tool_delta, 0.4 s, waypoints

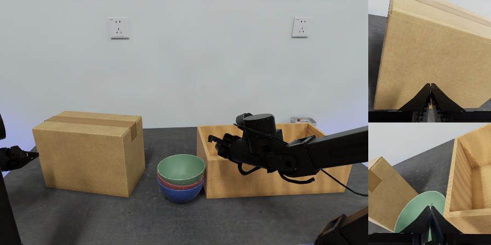R 95 326 627, -47 30 83, 81 53 26, 0. L -432 364 641, 48 29 83, 86 -36 -36, 0. Camera 521, 0 38 93, 100 0 0

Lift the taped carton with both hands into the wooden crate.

R477419591515486483500 L538403504484484515500
